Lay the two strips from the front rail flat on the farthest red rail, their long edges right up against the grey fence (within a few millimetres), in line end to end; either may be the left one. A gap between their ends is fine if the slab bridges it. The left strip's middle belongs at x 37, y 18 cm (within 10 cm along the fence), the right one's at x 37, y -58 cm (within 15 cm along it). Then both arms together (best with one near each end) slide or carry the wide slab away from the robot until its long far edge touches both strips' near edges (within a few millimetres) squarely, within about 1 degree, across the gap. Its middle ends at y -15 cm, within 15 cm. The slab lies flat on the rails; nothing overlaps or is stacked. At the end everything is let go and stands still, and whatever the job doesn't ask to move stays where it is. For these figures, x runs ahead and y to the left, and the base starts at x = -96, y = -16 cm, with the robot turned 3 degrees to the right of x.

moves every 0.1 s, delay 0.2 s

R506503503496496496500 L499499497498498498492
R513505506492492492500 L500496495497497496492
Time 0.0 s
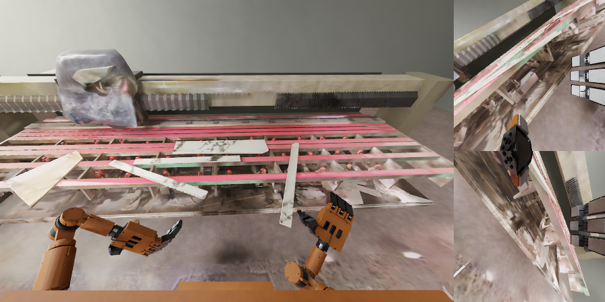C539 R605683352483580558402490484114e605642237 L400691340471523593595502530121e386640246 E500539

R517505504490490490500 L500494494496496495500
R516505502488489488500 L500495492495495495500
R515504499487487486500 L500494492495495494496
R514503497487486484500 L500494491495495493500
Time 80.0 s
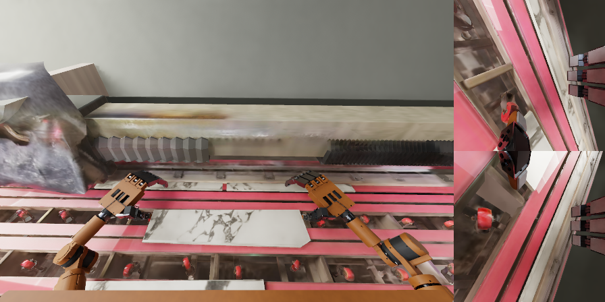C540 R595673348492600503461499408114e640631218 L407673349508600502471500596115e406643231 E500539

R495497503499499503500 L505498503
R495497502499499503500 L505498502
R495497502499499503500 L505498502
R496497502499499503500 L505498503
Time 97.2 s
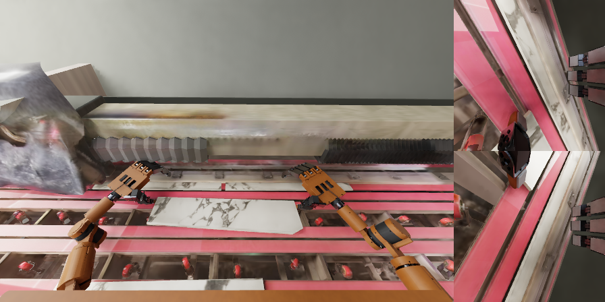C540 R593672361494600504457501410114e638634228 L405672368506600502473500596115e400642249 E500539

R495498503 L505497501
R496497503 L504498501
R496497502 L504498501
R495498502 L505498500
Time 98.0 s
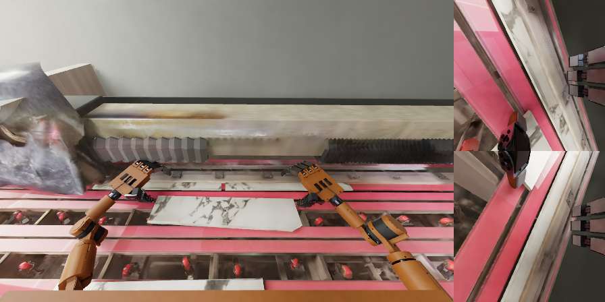C540 R593672364493600504457501410114e637634231 L405672370507600502473500596115e399641251 E500539

R495498503 L505498501
R495498503 L505498500500501497500
R495497502499498502500 L504497500
R496498502499498502500 L504497501
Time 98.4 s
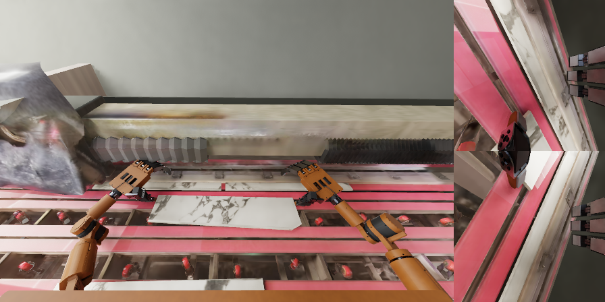C540 R593672366493600504457501410114e637634233 L405672371506600502472500596115e400641251 E500539

R496498503 L505497501
R495498503 L505498501
R496497503 L504498501
R496498502 L504497500
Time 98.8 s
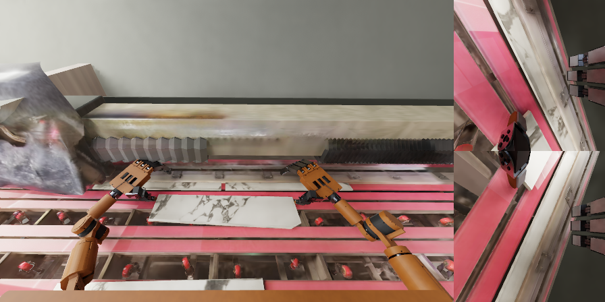C540 R593672368493600503458500409114e637634235 L405672372507600503472499596115e400641252 E500539

R495498502 L504498500
R495498502 L504498501499500498500
R496498502 L504497501
R495498503 L505498501
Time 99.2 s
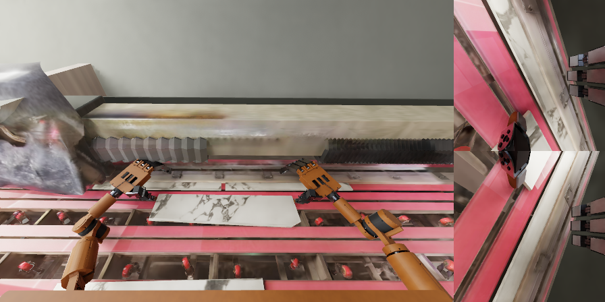C540 R593672369494600503458500409114e637634236 L405672373507600502472500596115e399641253 E500539

R495498503500499503500 L505498501
R496497503500498503500 L504498501
R500500500500500500500 L500500500500500500500
R500500500500500500500 L500500500
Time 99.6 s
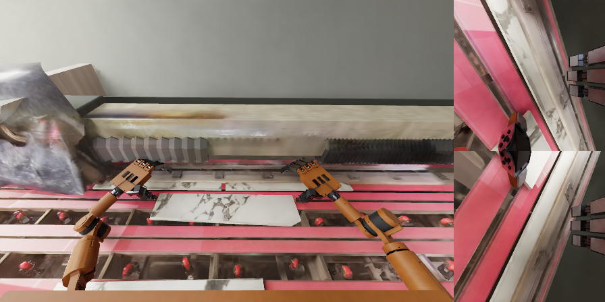C540 R594672370494600504458501409114e637634237 L406672374507600502472500596115e400640254 E500539

R494498500499498503500
R498498500
R500499499
R499499499
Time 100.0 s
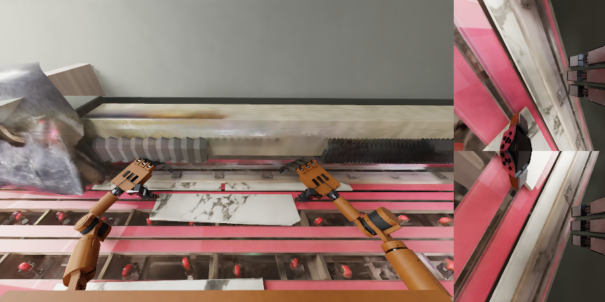C540 R594672371493600503459500409114e637634239 L407671374509600502473501596115e400640254 E500539

R498499500
hold
R501499499 L498500500
R503499499 L496500499
R506498496 L492499496
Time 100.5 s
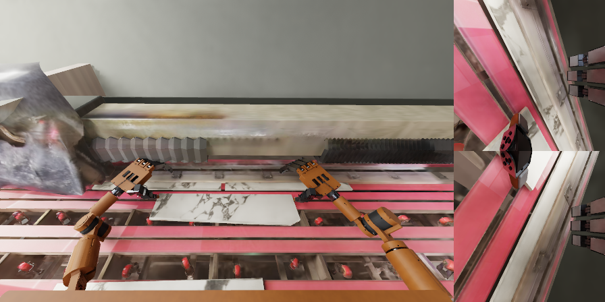C540 R594672370493600503459500409114e637634239 L407671374509600502473501596115e400640254 E500539

R510498493 L490499493
R509497485 L491499483
R506496477 L494497474
R501495472500498500500 L498498469499503500500
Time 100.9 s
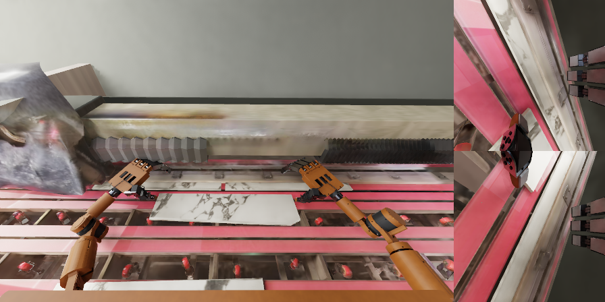C540 R596670368491600503460499408114e639633236 L404671371509600502473501596115e398641252 E500539

R498496469499495500500 L502498468498506500500
R492497468497489500490 L507498469497510501490
R488498468496485500490 L510498470497514501490
R488498469495484500494 L511498471496516501494
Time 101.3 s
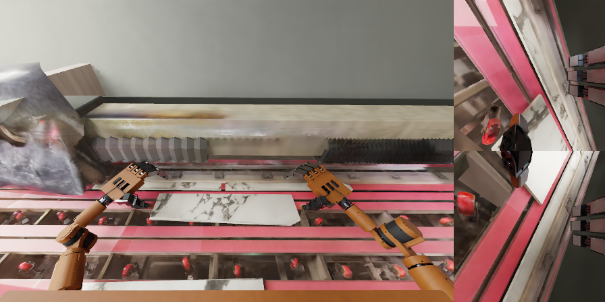C540 R595668355490600501466498406108e645630228 L404669358510600499479503598109e396642244 E500539

R487497470495484500491 L512498471496517501492
R487498469496483499493 L512498471496517501493
R487497469496483499492 L513497471496517501492
R487498470496483500494 L512497472496517501494
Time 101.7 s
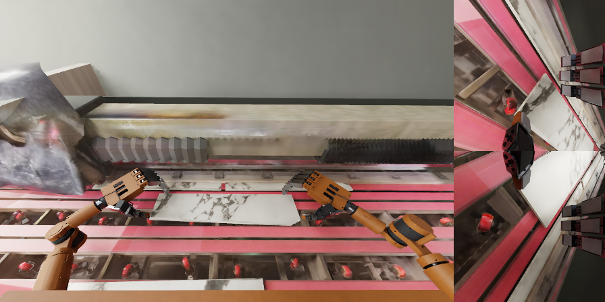C540 R589667341490599491490490401092e653624228 L409668345508599491503509600092e386642242 E500539

R486498470496483500493 L513497472496517501492
R486497470496483500493 L512498472496517501494e491496509
R487497470496483500492 L512497472496517501493
R486498470496484500494 L513497472496517501494
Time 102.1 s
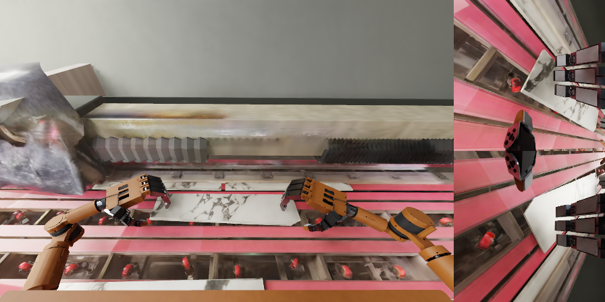C540 R582666328493598482516483403076e657621232 L415667333503599483528515595076e379639245 E500539

R486497470496484500492 L513497471496517501492
R486497469496483500494 L513497471496517501494
R485497470496483500492 L513497472496517500492
R486498470496483500494 L512498473496516500494
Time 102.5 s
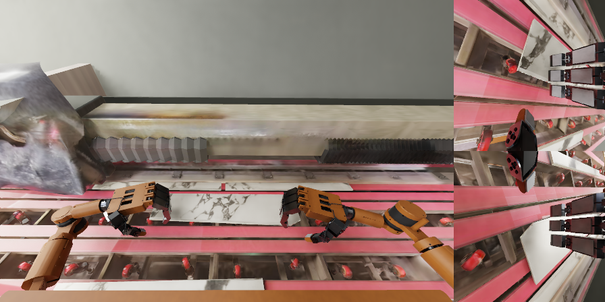C540 R577665314498597474540477411061e658620238 L421665320497597477551521583061e376638249 E500539

R486498471496483500492 L512498473496516501492
R489504478497488500500 L509503479497512501500
R492508485498492500500 L506508486498508500500
R496508493499496500500 L503508493499504500500
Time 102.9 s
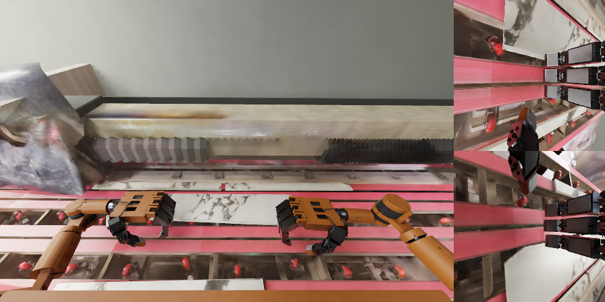C540 R571664301505595469560472425050e656621244 L426665309490596472569526567049e375636253 E500539

R499507498 L501507498
R500504500 L500504499
L500501499
hold
